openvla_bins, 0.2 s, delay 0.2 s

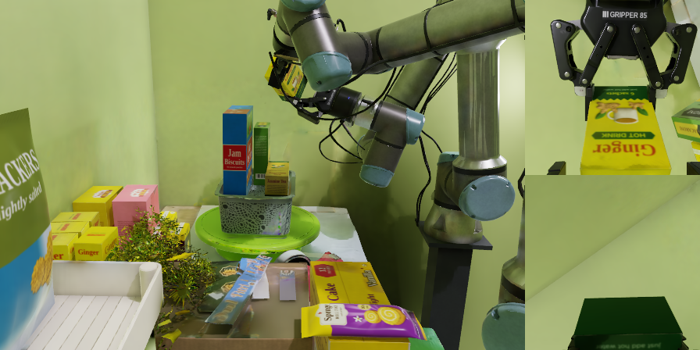R 75 -222 1126, -90 -37 24, -42 88 -21, 62. L 49 -249 1045, -7 18 98, -38 90 -20, 88. Camera 503, 1 -96 -28

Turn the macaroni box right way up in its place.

128 128 128 128 128 128 180 128 128 130 129 127 128 179
